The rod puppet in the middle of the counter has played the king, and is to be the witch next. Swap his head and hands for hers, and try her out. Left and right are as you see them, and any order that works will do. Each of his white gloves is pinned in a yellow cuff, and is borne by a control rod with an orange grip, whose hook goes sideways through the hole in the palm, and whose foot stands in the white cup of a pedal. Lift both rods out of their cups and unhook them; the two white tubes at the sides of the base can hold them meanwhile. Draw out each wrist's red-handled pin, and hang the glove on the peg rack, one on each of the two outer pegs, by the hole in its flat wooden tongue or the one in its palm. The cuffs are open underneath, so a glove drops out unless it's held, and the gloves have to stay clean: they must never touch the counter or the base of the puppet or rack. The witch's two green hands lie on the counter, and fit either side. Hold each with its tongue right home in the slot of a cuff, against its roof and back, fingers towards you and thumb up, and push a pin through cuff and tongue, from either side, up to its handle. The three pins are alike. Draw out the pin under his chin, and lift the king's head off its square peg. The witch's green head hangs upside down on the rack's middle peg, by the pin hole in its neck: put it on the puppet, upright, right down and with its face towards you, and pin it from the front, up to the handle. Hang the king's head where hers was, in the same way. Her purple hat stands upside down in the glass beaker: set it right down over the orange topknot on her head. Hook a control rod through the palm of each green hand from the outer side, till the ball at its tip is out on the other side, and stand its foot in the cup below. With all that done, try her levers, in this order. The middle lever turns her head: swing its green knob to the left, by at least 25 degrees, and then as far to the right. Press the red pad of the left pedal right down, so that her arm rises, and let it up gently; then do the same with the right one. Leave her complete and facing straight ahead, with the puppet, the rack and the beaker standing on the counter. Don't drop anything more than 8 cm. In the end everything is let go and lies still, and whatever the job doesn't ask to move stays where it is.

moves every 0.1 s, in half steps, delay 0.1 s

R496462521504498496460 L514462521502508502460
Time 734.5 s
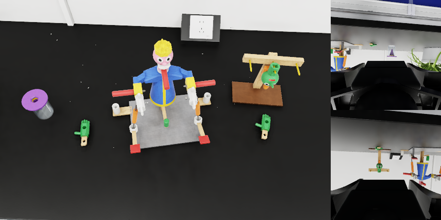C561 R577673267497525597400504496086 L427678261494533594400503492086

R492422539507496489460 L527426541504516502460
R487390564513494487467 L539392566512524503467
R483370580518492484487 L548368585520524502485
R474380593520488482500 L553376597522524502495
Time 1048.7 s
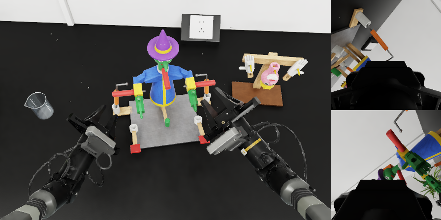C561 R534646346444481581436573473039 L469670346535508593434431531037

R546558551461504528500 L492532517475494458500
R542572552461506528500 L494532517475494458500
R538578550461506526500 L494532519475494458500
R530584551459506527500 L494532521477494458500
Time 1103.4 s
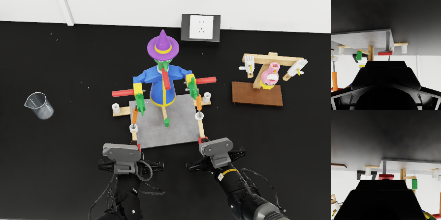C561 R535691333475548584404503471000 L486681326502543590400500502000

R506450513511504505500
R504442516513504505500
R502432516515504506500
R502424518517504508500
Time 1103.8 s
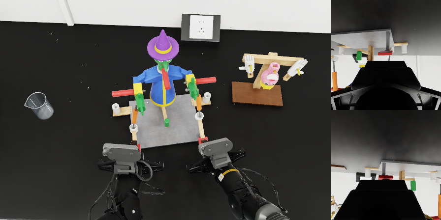C561 R535691331476551582405503470000 L486681326502543590400500502000

R502420520517504508500
R502428520517504508500
R502438520517504506500
R502446520517504506500
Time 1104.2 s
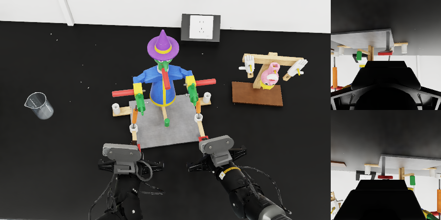C561 R535687332475551582405503469000 L486681326502543590400500502000

R502448520517506508500
R502448520517506508500
R502448520517504508500
R502454516517504506500
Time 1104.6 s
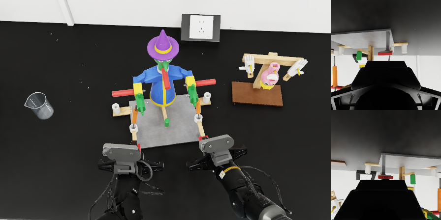C561 R535686332476550583405503470000 L486681326502543590400500502000

R503466512513502505500
R503480508508502503500
R502488504
R502494504
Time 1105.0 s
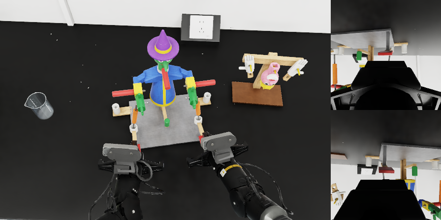C561 R535681334475545586404502471000 L486681326502543590400500502000

hold
hold
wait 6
R526486501502506500540 L480484502502496498540
R553472504504512502540 L460470506506492495540
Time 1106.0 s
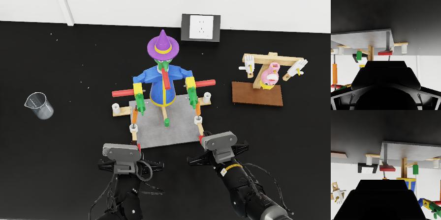C561 R536681334476543587404502472006 L486681326502543590400500502006

R573462504506516503540 L443460508506490495540
R554480500502512502529 L450476505504492498529
R556486494500512502515 L450478503504492498515
R561486491502514502505 L448478502504490498505
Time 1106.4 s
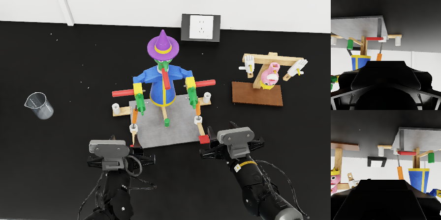C561 R545673336482538591402501480057 L479674328499539592400504497056

R575478490502516502500 L440470501504490498500
R553488492500512500500 L454480501502492498500
R555488490502512500500 L452482499502492498500
R561488485502514500500 L447482496502490498500
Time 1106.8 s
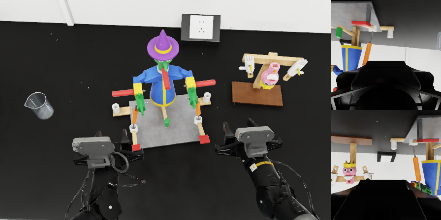C561 R555667336489534593401500488060 L472667328495536593401507492059

R575484484502516502500 L439478495504488498500
R553492488500512500500 L455488497502492498500
R553492484500512500500 L453488495502492500500
R558490480502514500500 L447486494502490498500
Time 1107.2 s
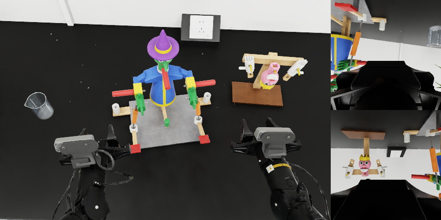C561 R566662335496530595400499496060 L464662328491533594401510487059

R568490476502516502500 L441482492502490498500
R552498482500512500500 L455490495502492500500
R542500483498510500500 L463498494500494500500
R536504484498508500500 L467504494498494500500
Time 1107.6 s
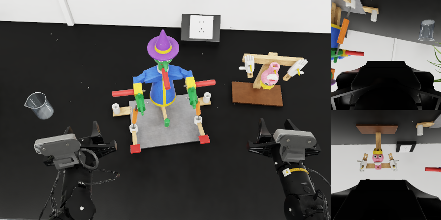C561 R576657332504526596400498505060 L456656327486529595403513482059

R532506484498508500500 L469504493
R529512487496506500500 L473504495498496500500
R521514488496504498500 L477508496
R513518491494504499500 L486514498
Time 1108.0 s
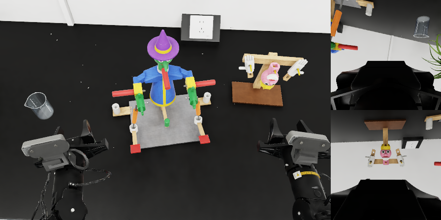C561 R582654330509523597401498510060 L451653326483527595404515479059

R509520493494502499500 L488518499496500502500
R511522493494502499500 L492518499
R513522493494504499500 L492518499496500502500
R513520491494504499500 L490514499
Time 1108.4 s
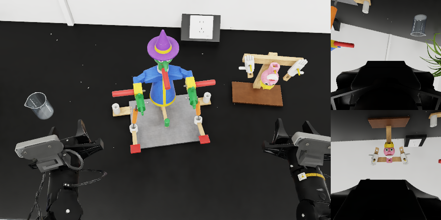C561 R584652329511522597401497512060 L449652325482527595404516477059

R511520493494502499500 L490516499
R508522495494502501500 L494518501
R504526498492500501500 L500520502494502503500
R498528498492498499500 L502522502494502503500
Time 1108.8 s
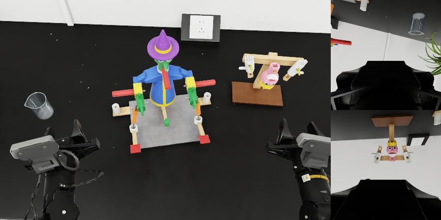C561 R586651328513521597401497514060 L447651325481526595404516476059

R498528498492498499500 L504522502494502503500
R496528498492498499500 L504522502494502503500
R496528498492500499500 L504520502494502503500
R498524500494500499500 L504518504
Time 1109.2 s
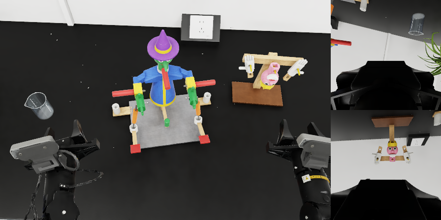C561 R586652328513522597401498514060 L447651325481526595404516476059

R496518500 L504516504
R496514502 L502510502
R496508502 L502506500
R498504500 L500502500
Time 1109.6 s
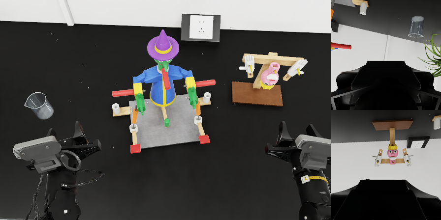C561 R586654328513524596401498514060 L447653325481528594404515476059

hold
hold
hold
hold
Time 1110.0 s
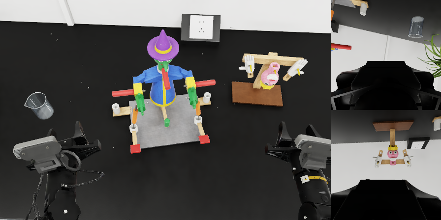C561 R586654328513524596401498514060 L447653325481528594404515476059

hold
hold
hold
hold
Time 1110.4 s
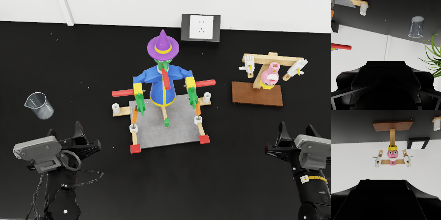C561 R586654328513524596401498514060 L447653325481528594404515477059

hold
hold
hold
hold
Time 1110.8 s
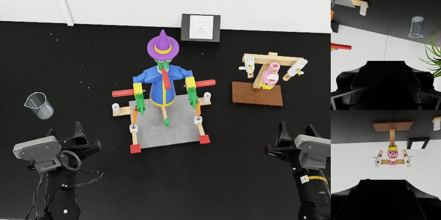C561 R586654328513524596401498514060 L447653325481528594404515476059

hold
